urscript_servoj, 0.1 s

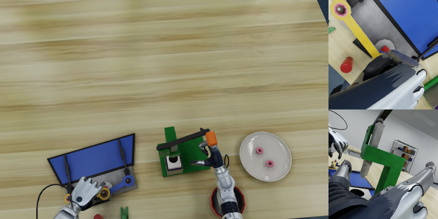R joints -19 -3 -2 40 3 -50 16, 335 -50 172, 18 94 28, 90 -27 34, 92, tips 24 40 136, 26 154 125, -1 78 86, -15 79 84, -29 84 78. L joints 44 100 1 -3 26 -22 35, 220 278 111, 15 -12 -98, 86 -47 19, 33, tips -6 76 134, -9 123 133, 4 82 83, 18 84 81, 32 88 73. Camera 71 45 1030, 43 0 -90, -5 -100 -2
servoj([-0.3310, -0.0495, -0.0408, 0.6970, 0.0449, -0.8692, 0.2878]) # right
rq_move(0) # right
set_thumb([0.024, 0.040, 0.136]) # right
set_index([0.026, 0.154, 0.125]) # right
set_middle([-0.001, 0.078, 0.086]) # right
set_ring([-0.015, 0.079, 0.084]) # right
set_little([-0.029, 0.084, 0.078]) # right
servoj([0.7632, 1.7412, 0.0163, -0.0465, 0.4582, -0.3785, 0.6078]) # left
rq_move(164) # left
set_thumb([-0.006, 0.076, 0.134]) # left
set_index([-0.009, 0.123, 0.133]) # left
set_middle([0.004, 0.082, 0.083]) # left
set_ring([0.018, 0.084, 0.081]) # left
set_little([0.032, 0.088, 0.073]) # left

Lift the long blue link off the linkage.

servoj([0.7478, 1.7039, -0.0195, 0.0114, 0.3190, -0.3193, 0.5158]) # left
rq_move(153) # left
set_thumb([-0.006, 0.077, 0.133]) # left
set_index([-0.009, 0.122, 0.133]) # left
